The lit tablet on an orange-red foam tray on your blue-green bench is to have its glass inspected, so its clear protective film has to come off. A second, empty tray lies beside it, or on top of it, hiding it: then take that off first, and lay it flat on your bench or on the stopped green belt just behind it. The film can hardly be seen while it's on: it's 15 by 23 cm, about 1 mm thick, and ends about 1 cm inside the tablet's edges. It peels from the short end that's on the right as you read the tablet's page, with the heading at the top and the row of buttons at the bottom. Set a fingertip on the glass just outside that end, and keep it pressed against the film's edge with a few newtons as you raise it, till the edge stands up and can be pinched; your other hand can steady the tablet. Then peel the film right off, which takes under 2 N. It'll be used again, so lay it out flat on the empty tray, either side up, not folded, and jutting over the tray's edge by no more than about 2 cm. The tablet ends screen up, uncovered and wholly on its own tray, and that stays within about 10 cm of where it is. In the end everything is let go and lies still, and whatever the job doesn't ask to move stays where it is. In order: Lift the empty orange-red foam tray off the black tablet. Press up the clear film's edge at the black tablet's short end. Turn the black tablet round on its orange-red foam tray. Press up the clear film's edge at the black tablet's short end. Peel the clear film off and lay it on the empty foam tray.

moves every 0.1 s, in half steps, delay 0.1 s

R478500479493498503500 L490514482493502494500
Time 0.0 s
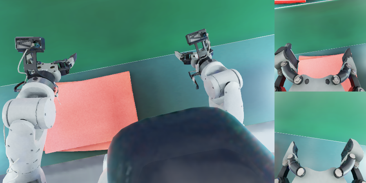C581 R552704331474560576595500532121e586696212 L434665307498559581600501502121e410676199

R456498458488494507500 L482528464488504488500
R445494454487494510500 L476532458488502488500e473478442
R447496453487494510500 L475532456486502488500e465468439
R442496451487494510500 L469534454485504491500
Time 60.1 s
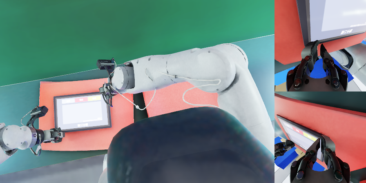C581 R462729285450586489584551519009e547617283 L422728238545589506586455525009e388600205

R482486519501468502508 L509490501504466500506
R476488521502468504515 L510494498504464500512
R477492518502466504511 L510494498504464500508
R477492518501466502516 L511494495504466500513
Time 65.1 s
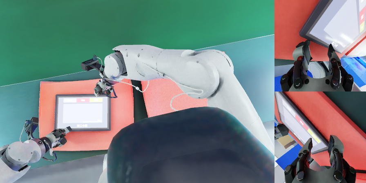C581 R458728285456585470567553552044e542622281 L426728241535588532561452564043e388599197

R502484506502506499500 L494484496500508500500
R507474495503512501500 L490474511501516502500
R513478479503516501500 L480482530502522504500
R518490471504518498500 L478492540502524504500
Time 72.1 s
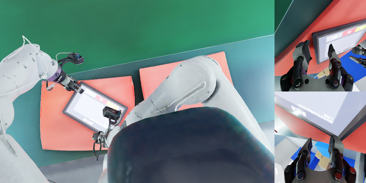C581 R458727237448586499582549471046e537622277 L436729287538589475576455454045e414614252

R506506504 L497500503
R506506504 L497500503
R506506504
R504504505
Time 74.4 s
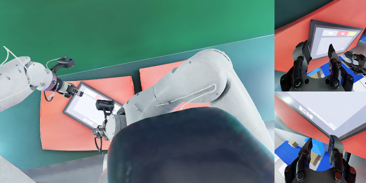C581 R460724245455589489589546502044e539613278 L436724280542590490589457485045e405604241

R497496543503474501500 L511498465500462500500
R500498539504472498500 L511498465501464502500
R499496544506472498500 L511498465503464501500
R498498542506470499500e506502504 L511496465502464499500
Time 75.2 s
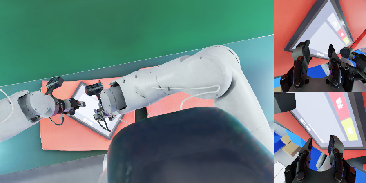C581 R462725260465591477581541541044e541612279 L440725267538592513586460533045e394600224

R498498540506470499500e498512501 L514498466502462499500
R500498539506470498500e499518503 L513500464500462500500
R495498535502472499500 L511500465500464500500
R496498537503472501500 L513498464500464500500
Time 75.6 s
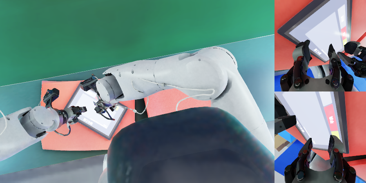C581 R463725268472593474571538559044e540614278 L441725261532592523575461554045e390602214

R499500538506472498500 L513498464500462500500
R499500538506470498500 L514498466502462499500
R498500536504470498500e490526498 L514500466502462499500
R501502537506470498500e494532501 L513500464500464500500
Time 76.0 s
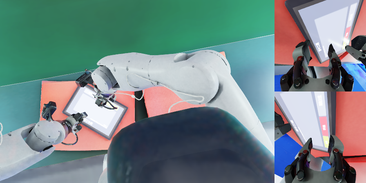C581 R464726276481594473557533575044e537616277 L443725255523592531558461572045e387606205

R495498533503472501500 L515500463500464500500
R492508517501484502500 L510512478499478498500
R495522504 L509524490499492498500
R497522493 L501522502
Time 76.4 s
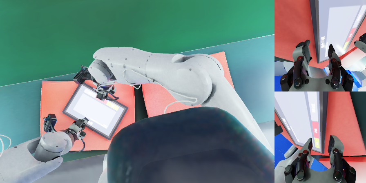C581 R464728281484595473548532582044e535621277 L444727251518592535546461580045e385611201

R495516493 L504518498
R492508492 L503510503
R493502490 L502504506
R490498487 L504500509
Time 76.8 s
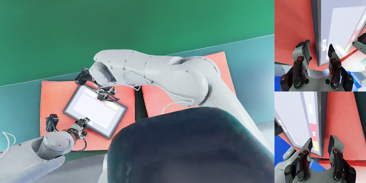C581 R464730280484595472548532582044e535624276 L445729251518592534546462580045e385613204

R489498485e503510503 L506500513
R488498481e503510503 L506500515
R488496477 L507498517
R491496484 L504498514
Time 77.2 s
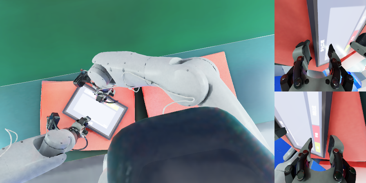C581 R462730278484595473548531582044e535625276 L446730252518593534546462580045e386613207

R492496486 L504498514
R488496483 L504500514
R489494485 L503496512
R492490486 L502492510
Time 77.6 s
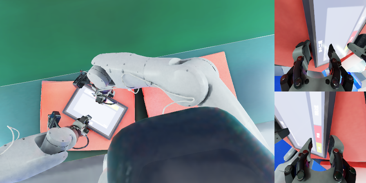C581 R462731278485595473549531582045e534625276 L447730253517593533546463581045e386613209

R492488486 L502488510
R490486487 L502488510
R490488487 L502490510
R490490487 L503492507
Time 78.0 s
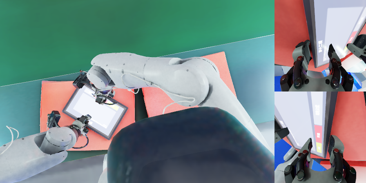C581 R462730278485595474548530582045e535624276 L446729254517593533546463581045e386613209

R489492485 L503494507
R489492485 L503494507
R490492487 L503494507
R490492487 L502496506
R490494487 L502496506
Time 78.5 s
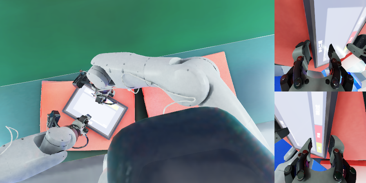C581 R462729278485595474549530582046e535624276 L446729254517593534546462581045e386612208

R490494487 L502496506
R493496488 L502496506
R493496488 L504496505
R493496488 L502496506
R493496488 L502496506
R493496488 L502496506
R493496488 L502496506
R493496488 L502496506
R493496488 L502496506
R493496488 L502496506
R493496488 L502496506
R495496483496506502500 L499496509502508499500
R495496478496512502500 L499498513502516499500
R499496477496518502500 L494496516502520499500
R498494475497520503500 L494496516502522499500
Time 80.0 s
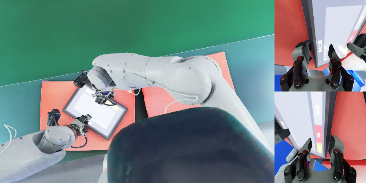C581 R463730277483595475556530577047e536622277 L446729254521593531553463576046e386611209

R499494472497522503500 L493494518504524498500
R499494472496524502500 L495494518504528500500
R498492470494526502500 L495494518504530500500
R498492470495528504500 L495494519504530498500
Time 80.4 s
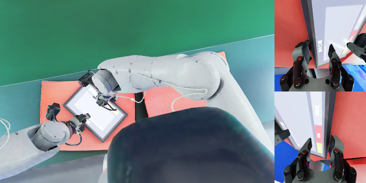C581 R465730275479596479570529566047e541621280 L444729255526593527567463565046e388608211

R497492468495528504500 L498494520502530499500
R495490469494530502500 L498494520502532499500
R495490469494532502500 L501494522503536497500
R493492468495532504500 L501494522503536497500
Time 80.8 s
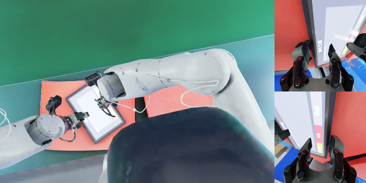C581 R467730272475596484583529547047e546621282 L442729258532593520580463548046e390604217

R492492466495532504500 L503496518501536497500
R490490467495534504500e511500504 L506496519501538497500
R488490468493534505500e503494501 L508496518501538497500
R490490472495532504500 L512494519501538497500
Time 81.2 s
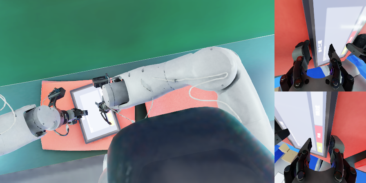C581 R468730266472595489593530521047e549623284 L440729261536593510590463522046e394601225

R486492473495534504500 L514494518501540497500
R484490474495536504500e495496498 L514496518501540497500
R482490473495536504500e484486494 L515498515500538496500
R482490479498532505500 L517498514500538496500
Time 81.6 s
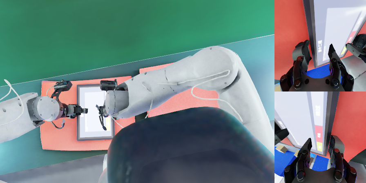C581 R468730262470595493596529497047e549623284 L440729264537593501593463500047e399601232

R481492480498532505500 L520498515498538496500
R481490480496534506500e483492492 L521498513498538496500
R479490481494534507500e476484489 L520498511498538496500
R480492489498532505500 L523500508498536496500
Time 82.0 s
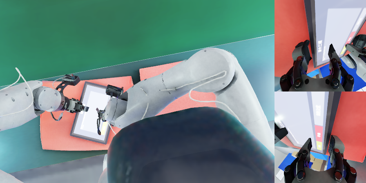C581 R467730257468595497591530473047e547623283 L441728267536593491589463475047e404601239

R480492493500532504500 L523500508499536498500
R476492491499532507500 L521500504498534496500
R475492487497530508500e478492490 L524500505498532496500
R476492491497528508500e475486487 L522502501498530496500
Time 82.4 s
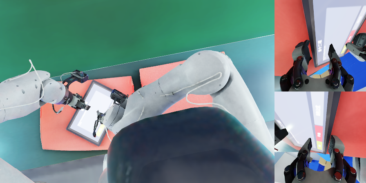C581 R466730254467594502582530451047e544624282 L443728270533593483581463454047e408601244

R481494495501524506500 L524500500498530496500
R482494503500524504500 L521502498497528497500
R485494504500516504500 L517502495497516497500
R482494503499514507500e489494494 L519502494497514497500
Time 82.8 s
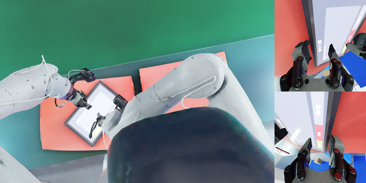C581 R465730251467594506573530439047e541623280 L445728271529593477571463440047e412602248

R480494504499520507500e488496492 L517502495497520497500
R482494503501518506500 L520502496498522496500
R482494503501518506500 L521502493498520496500
R485496504500510504500 L518502492497510497500
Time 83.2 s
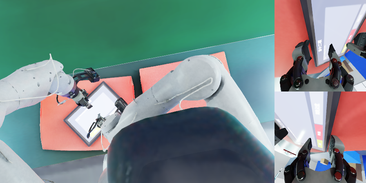C581 R463729250465593508564530429047e539624279 L446728272526593474562463431046e415603250

R487496506 L516502491
R488496512 L510502489
R488494514 L509502490
R488494514 L509502490
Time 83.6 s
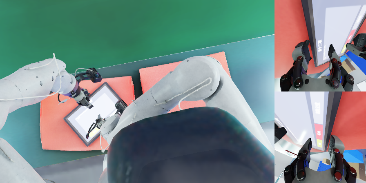C581 R463730249465593507564529429047e539625279 L447728272526593473562463431046e416603251

R488494514 L509502490
R488496514 L509502490
R491496515 L509502490
R491496515 L509502490
R491496515 L509502490
R491496515 L509502490
R491496515 L509502490
R491496515 L509502490
R491498515 L509506490
R491500515 L509510490
R491502515 L509510490
R493504514 L507510491
R498502510 L503506497
R502502506 L498504501
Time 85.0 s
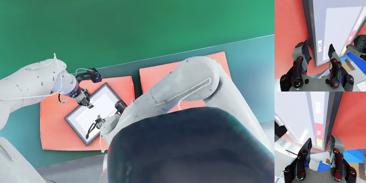C581 R463730249464593508563530429047e539625279 L447729272526592472561462431046e416604251

R506500499 L493502505
R511500495 L491502510
R512492493 L488494512
R511484495 L487486510
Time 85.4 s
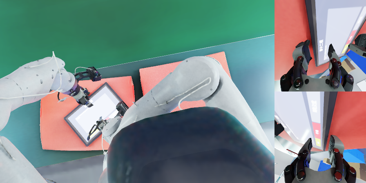C581 R464729247464593509563531429046e540624279 L446728273527592471560461431045e416604251

R507468497 L489470509
R504458500 L490460507
R503470512504488498500 L471456508
R503490523505478496500 L450454511500496500500
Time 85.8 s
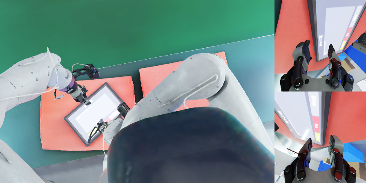C581 R465723246465593507567530433046e541620280 L443720275527592471560460431045e414600248

R504498529505478496500 L443462514503494501500
R506500534507474495500 L440466508504486500505
R506500534508470494500 L435466502504480498505
R505502531507480495500 L449478498504484498500
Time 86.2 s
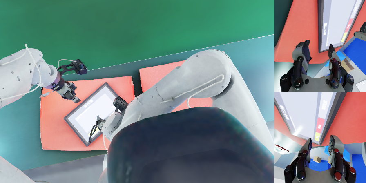C581 R466723250467594503579530447046e542617280 L433713276530592475564461434048e410596243

R505500531505478496500 L449480498504480498511
R507500532506470493500 L440476493505474496510
R505500533507480495500 L449484494503480497507e462500453
R505500531507478495500 L450486491505476496512e459504446
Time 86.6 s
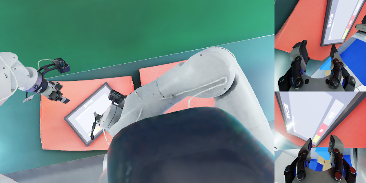C581 R466722254470595501588528461046e543613280 L423709276535592482572461442058e403594234

R508502529506468493500 L444482491508466492511
R504502529505480496500 L452488490505474496508
R506502530507480495500 L452488490503476497512
R508502529506470493500 L441482489507468495511
